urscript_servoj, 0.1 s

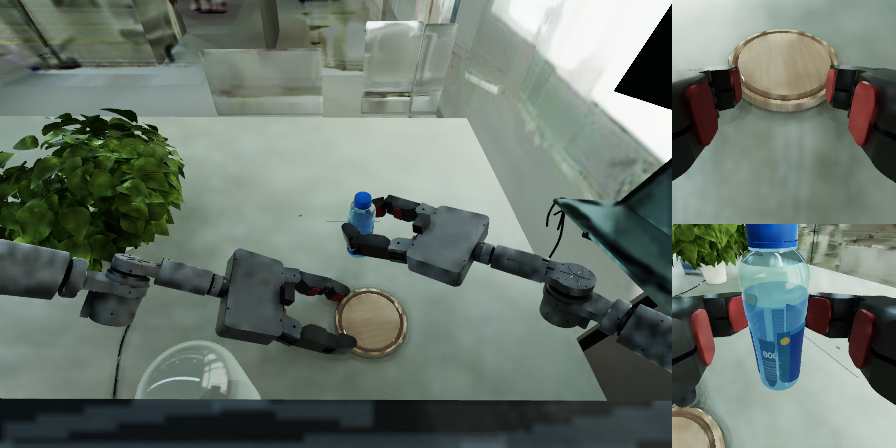R joints 125 -61 29 73 -44 16 -95, 681 -60 152, 57 78 -26, 81 -59 1, 42. L joints 9 58 43 -93 -23 -16 -44, 467 -21 33, 5 -82 -57, -100 -6 -1, 106. Torso joints 556. Base. Head 0 49. Camera 136 -1 747, 66 0 -75, 0 -100 0
servoj([2.1854, -1.0641, 0.5013, 1.2780, -0.7634, 0.2713, -1.6583]) # right
rq_move(155) # right
servoj([0.1536, 1.0109, 0.7445, -1.6308, -0.4004, -0.2814, -0.7752]) # left
rq_move(0) # left
set_torso([0.556])
set_base([0.000, 0.000, 0.0000])
set_head([0.0006, 0.8490])

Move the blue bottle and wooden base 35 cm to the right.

servoj([2.1226, -0.9589, 0.5186, 1.4322, -0.7834, 0.2321, -1.6366]) # right
rq_move(178) # right
servoj([0.1658, 1.0832, 0.7232, -1.6015, -0.4459, -0.2463, -0.7727]) # left
set_base([0.000, 0.000, -0.0003])
set_head([-0.0009, 0.8477])
